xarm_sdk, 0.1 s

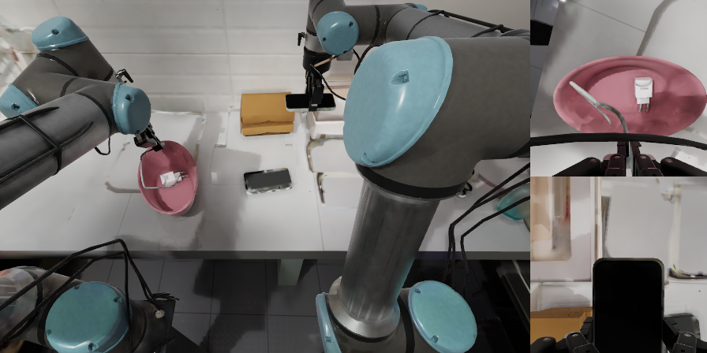R 597 -140 206, 0 0 -100, -100 -3 0, 72. L 406 278 219, 9 -25 -97, 94 35 0, 8. Camera -109 1 755, 61 0 -79, -1 -100 0
right.set_servo_cartesian([596.8, -140.4, 206.0, 179.8, 0.0, -88.0])
right.set_gripper_position(694)
left.set_servo_cartesian([406.0, 277.5, 219.0, -179.8, 15.1, 110.6])
left.set_gripper_position(79)

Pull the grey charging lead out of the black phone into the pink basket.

right.set_servo_cartesian([672.8, -237.4, 197.3, 179.8, 0.0, -87.0])
right.set_gripper_position(301)
left.set_servo_cartesian([406.0, 277.5, 219.2, -179.8, 15.1, 110.7])
left.set_gripper_position(5)
